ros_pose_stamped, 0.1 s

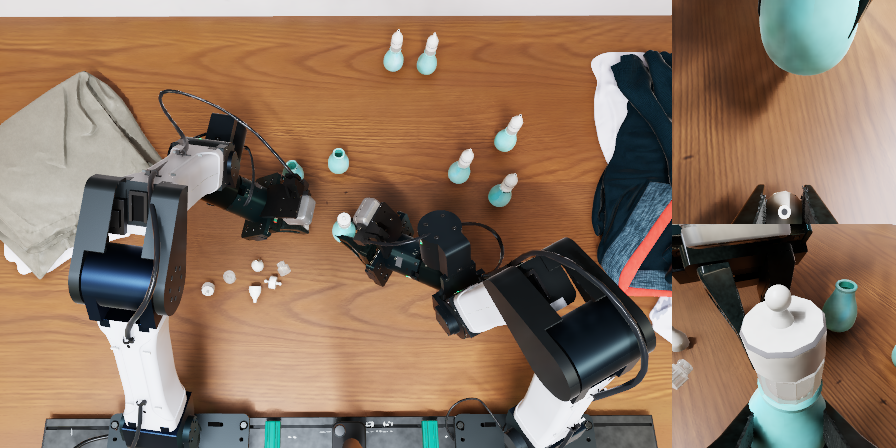R 306 7 70, 47 80 -36, 86 -51 -1, 27. L 329 78 33, -13 -73 -67, -98 19 -1, 18. Camera 24 30 908, 33 -1 -94, 0 -100 1
right_pose: {position: {x: 0.3058, y: 0.0066, z: 0.0695}, orientation: {x: -0.719, y: -0.406, z: -0.488, w: 0.283}}
right_gripper: {position: 0.0266}
left_pose: {position: {x: 0.3290, y: 0.0778, z: 0.0328}, orientation: {x: 0.580, y: -0.705, z: 0.263, w: 0.311}}
left_gripper: {position: 0.0184}

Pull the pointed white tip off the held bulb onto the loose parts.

right_pose: {position: {x: 0.3058, y: 0.0066, z: 0.0697}, orientation: {x: -0.719, y: -0.406, z: -0.488, w: 0.284}}
right_gripper: {position: 0.0165}
left_pose: {position: {x: 0.3263, y: 0.0818, z: 0.0196}, orientation: {x: 0.582, y: -0.703, z: 0.256, w: 0.318}}
left_gripper: {position: 0.0044}
